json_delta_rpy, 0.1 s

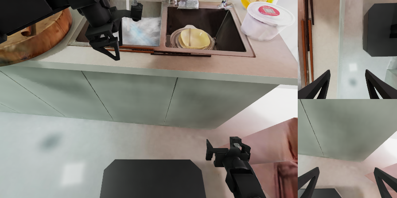R 334 -269 -178, 83 -9 -54, -1 -99 14, 99. L 543 118 107, 0 -24 -97, -100 2 0, 61. Base. Camera 218 23 377, 50 0 -87, 0 -100 0

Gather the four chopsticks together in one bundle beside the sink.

{"left": {"grip": 0.60}, "base": {"forward": 4.8, "left": -0.3, "turn_left": -0.2}}
